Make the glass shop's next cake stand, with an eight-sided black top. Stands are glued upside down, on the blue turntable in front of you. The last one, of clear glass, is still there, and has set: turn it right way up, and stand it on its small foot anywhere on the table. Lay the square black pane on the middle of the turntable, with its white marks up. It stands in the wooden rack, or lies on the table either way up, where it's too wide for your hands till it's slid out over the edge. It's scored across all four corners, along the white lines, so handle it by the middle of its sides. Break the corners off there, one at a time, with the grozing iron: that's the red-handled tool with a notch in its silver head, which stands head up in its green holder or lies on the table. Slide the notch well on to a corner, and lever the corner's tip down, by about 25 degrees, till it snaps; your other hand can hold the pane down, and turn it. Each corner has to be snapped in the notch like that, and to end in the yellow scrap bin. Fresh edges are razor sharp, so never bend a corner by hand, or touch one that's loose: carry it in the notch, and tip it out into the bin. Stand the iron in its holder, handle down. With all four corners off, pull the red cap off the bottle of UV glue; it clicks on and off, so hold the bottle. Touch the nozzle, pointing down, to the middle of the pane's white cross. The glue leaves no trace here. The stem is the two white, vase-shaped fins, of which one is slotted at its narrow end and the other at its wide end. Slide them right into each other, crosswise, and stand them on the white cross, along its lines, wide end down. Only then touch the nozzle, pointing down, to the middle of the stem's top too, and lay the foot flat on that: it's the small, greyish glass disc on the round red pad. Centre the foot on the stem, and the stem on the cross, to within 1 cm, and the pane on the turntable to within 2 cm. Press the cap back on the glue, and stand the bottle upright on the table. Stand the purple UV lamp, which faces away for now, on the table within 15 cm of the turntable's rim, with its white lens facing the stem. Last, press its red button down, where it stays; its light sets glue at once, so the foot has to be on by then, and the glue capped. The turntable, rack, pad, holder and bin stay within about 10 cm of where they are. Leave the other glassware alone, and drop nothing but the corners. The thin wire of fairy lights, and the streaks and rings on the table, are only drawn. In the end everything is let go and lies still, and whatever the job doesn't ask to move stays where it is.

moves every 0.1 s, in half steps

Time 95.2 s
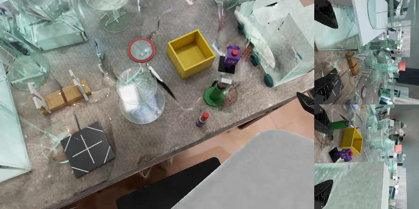C572 R606663322431528567570500572093e627629197 L399660239498526597600503501093e480636141

L514506509501500492460
L530512518501500484460
L558522536501500471460e504474476
L579528547500500460461e502468469
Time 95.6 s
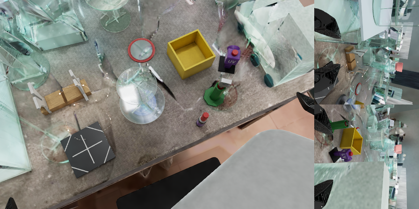C572 R606663322431528567570500572093e627629197 L407663244501525597599487503050e481634139

L597538551498504455475
L598536555500502454486
L597534557503500453495e502492494
L596532559503500453500e492492493
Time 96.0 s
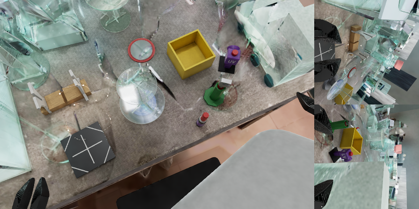C572 R606663322431528567570500572093e627629197 L425670255508522597589454503031e482633138

L602540555499502451500
L599536558501500452500
L596530561503500453500e498516514
L594532560504500451500e487514513
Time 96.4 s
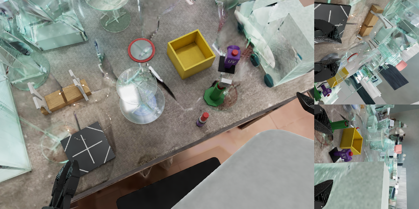C572 R606663322431528567570500572093e627629197 L444677267515517597567426503031e483635141

L598538555503502453500
L599536558503500453500
L596532559502500450500e506528532
L594532558504500451500e496526530
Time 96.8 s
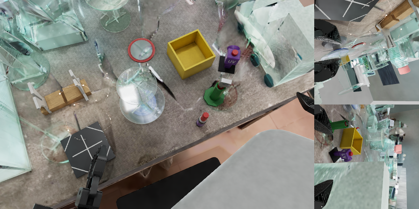C572 R606663322431528567570500572093e627629197 L463685278519509598538407501031e485641147

L593536556502502454500
L595536557500500454500
L575524548502500463500
L560518536501500471500e488516523
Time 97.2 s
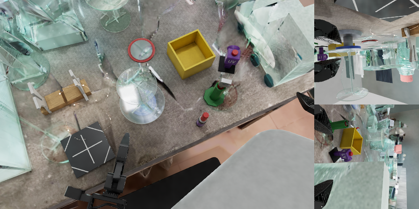C572 R606663322431528567570500572093e627629197 L479691287520503598512401501031e488646155

L539514528501500479500e471510511
L541516518501504485500
L520506511500500494500
L504500506e492500499
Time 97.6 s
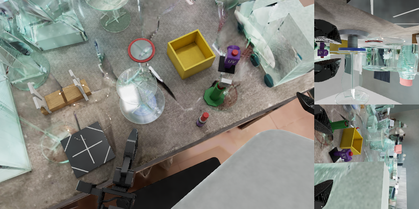C572 R606663322431528567570500572093e627629197 L484693291520500598500400500031e485648157

Le488500498
L504500499
hold
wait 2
L504500508
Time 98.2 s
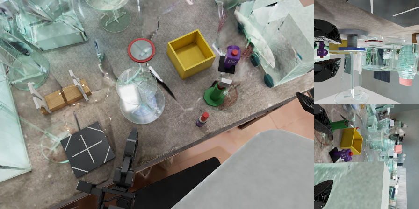C572 R606663322431528567570500572093e627629197 L485693292520501598501400501031e484648157

L505500516
L506500527e470510513
L508498534e463510515
L517500533497504501500
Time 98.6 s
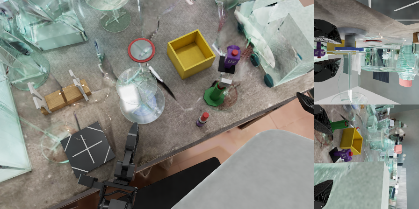C572 R606663322431528567570500572093e627629197 L486693297520501598501400501031e480649159

L514498534
L505498529
L506498525e466506514
L504500514e465502505
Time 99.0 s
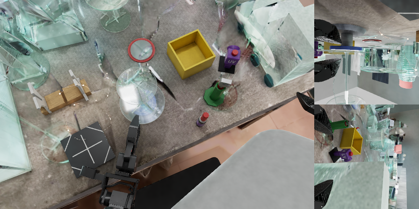C572 R606663322431528567570500572093e627629197 L486693302519502598500400501031e477651162

L509502503
L504502499497500501470
L499500502499500502470
L500498500500500500480
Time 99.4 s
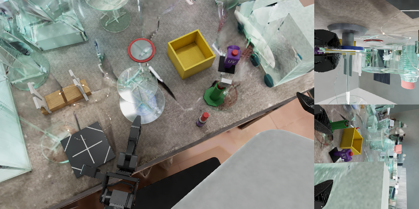C572 R606663322431528567570500572093e627629197 L487693302520502598501400502005e476651162

hold
hold
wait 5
L500482500
L500460500
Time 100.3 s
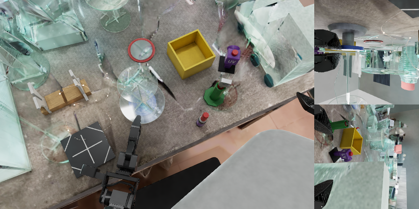C572 R606663322431528567570500572093e627629197 L487692302520505598501400504005e475650162

L493434508503504518496
L484412522505506535496e447490489
L472414535507508551496e432494503
L476428541505512561496
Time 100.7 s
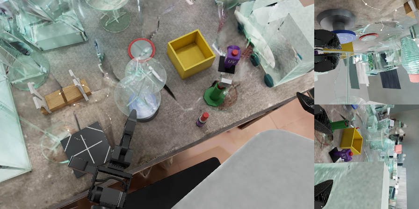C572 R606663322431528567570500572093e627629197 L483682305522514597531405506005e466649160

L475432542507512563496
L475432544506512565496
L475436544504512564496
L477436545507512563496
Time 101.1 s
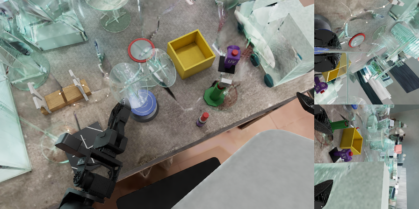C572 R606663322431528567570500572093e627629197 L477674313520526594573432503005e453648167

L477438545508510564496
L479442546508510564496
L481446546507510563496
L479448546508508564496e461496561
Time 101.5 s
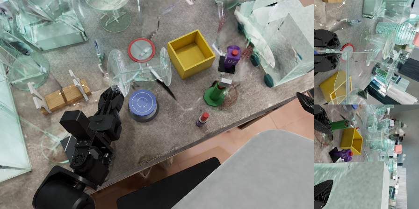C572 R606663322431528567570500572093e627629197 L470668320511534594597474498005e442646177

L481450546508508564496e467496561
L483454545508508564496
L484456543509508562496
L487462540508506558496
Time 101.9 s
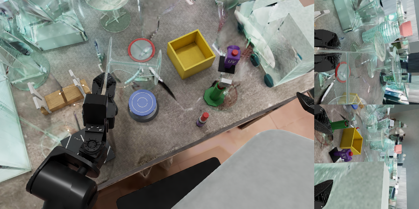C572 R606663322431528567570500572093e627629197 L464664328498534594597522494005e435644189

L494468532507506542496
L498472525506504532496
L496480520505502525496
L496480518506504521496
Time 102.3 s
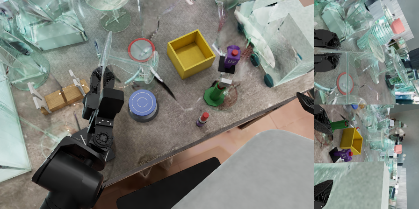C572 R606663322431528567570500572093e627629197 L462662332493531595590544492005e431642196

L492478523507504530496
L489480528506504540496
L487480534508504551496
L481480538511506563496e486482548
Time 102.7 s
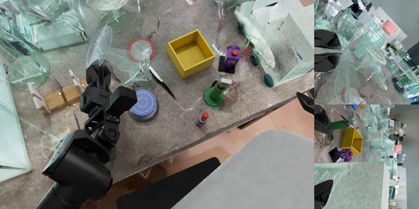C572 R606663322431528567570500572093e627629197 L459660336486526596574566493005e428639202

L481488538510506566496
L484496537508506564496
L486500535510506564496
L482500534510506564496
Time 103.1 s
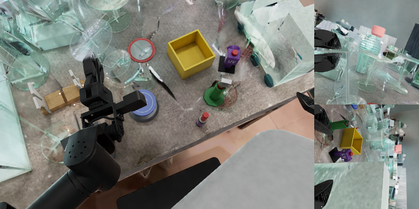C572 R606663322431528567570500572093e627629197 L454661342480512597534594496005e426635211

L488502530508506551496
L491498527508506540496
L496492520507504530496
L499488516508502521496
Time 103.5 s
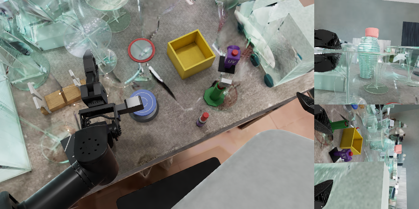C572 R606663322431528567570500572093e627629197 L450664347481502598502600498005e426633217

L503484511506502513496
L501482509505502504496
L502480507
L500480506
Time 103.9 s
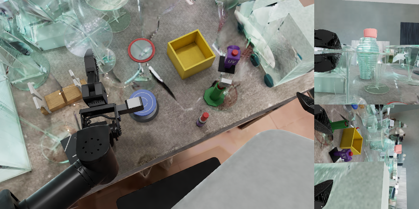C572 R606663322431528567570500572093e627629197 L451664347482501598499600499005e426633218

L500480506
L500480506
L500480506
L500482506
L501488504
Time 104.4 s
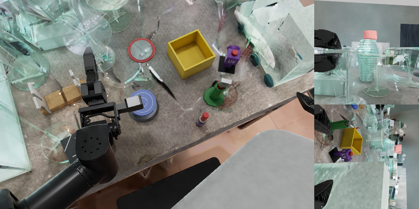C572 R606663322431528567570500572093e627629197 L451662348482499598499600501005e426633218

L501494503
hold
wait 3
L500508500
L500516500
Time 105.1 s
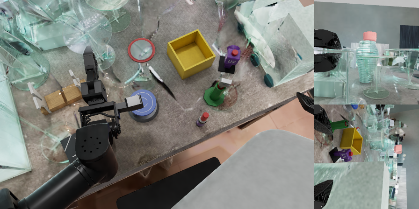C572 R606663322431528567570500572093e627629197 L451661348482498598499600502005e426633218

L498528499
L499536497
L499536497
L499534497
